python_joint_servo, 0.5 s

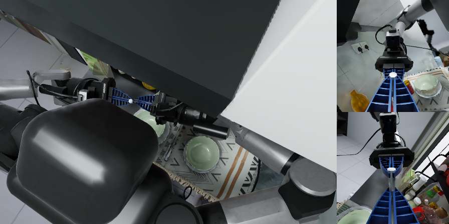R joints 93 -151 -86 -120 -9 -27 -55, 251 79 306, -20 95 -25, 85 29 43, 3. L joints 16 82 -20 -131 9 -46 79, 230 93 338, 24 -96 17, -85 -29 -44, 3. Camera 89 -132 963, 26 15 -96, 50 -87 0
right.servo_j([1.626, -2.640, -1.499, -2.094, -0.164, -0.472, -0.965])
right.gripper.move(0.003)
left.servo_j([0.282, 1.423, -0.343, -2.283, 0.161, -0.810, 1.372])
left.gripper.move(0.003)

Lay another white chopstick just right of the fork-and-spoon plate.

right.servo_j([1.625, -2.643, -1.498, -2.093, -0.163, -0.475, -0.963])
right.gripper.move(0.000)
left.servo_j([0.282, 1.423, -0.343, -2.283, 0.163, -0.811, 1.372])
left.gripper.move(0.023)
